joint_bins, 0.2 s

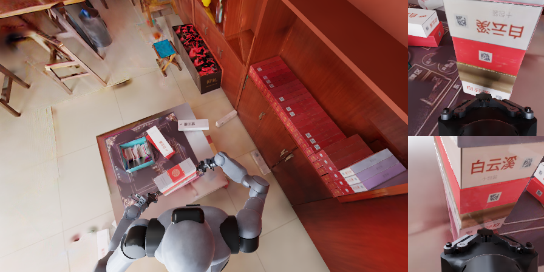R joints -23 66 -43 57 8 9 -51, 432 20 73, -5 70 -71, 97 19 12, 0. L joints 99 -54 -30 -94 -9 4 26, 279 272 80, 55 -44 -71, -63 -78 -1, 0. Camera 40 -42 1551, 42 -2 -91, -4 -100 0

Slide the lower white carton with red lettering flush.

125 123 130 134 129 126 133 0 120 130 132 134 128 126 134 0
